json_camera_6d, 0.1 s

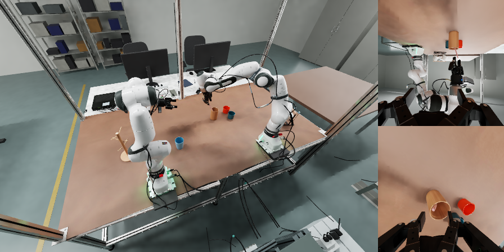R 213 -245 1475, 33 57 75, 52 -78 36, 51. L -109 -201 1285, 97 3 26, -16 -70 70, 89. Camera 1093, 0 -71 -71
{"right": {"position": [0.213, -0.245, 1.475], "rotation": [-0.792, -0.271, 0.548, 0.517, -0.775, 0.363], "gripper": 0.051}, "left": {"position": [-0.109, -0.201, 1.285], "rotation": [-0.199, 0.716, 0.669, -0.163, -0.697, 0.698], "gripper": 0.089}}

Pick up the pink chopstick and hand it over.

{"right": {"position": [0.216, -0.223, 1.499], "rotation": [-0.790, -0.271, 0.551, 0.524, -0.764, 0.377], "gripper": 0.050}, "left": {"position": [-0.109, -0.201, 1.285], "rotation": [-0.201, 0.716, 0.668, -0.163, -0.697, 0.698], "gripper": 0.089}}
